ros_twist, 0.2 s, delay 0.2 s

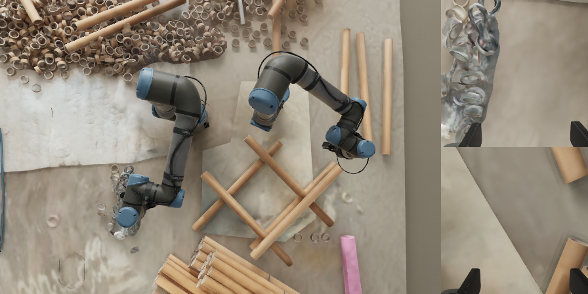R -358 -413 186, 1 1 -100, -66 -75 -1, 87. L -366 560 263, 0 0 -100, 4 -100 0, 87. Camera -211 247 1663, 1 -7 -100, -25 -96 7

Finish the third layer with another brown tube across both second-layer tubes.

right_twist: {linear: {x: 0.221, y: -0.166, z: -0.021}, angular: {x: 0.00, y: 0.01, z: 0.42}}
right_gripper: {position: 0.087}
left_twist: {linear: {x: 0.000, y: 0.000, z: 0.000}, angular: {x: 0.00, y: 0.00, z: 0.00}}
left_gripper: {position: 0.088}
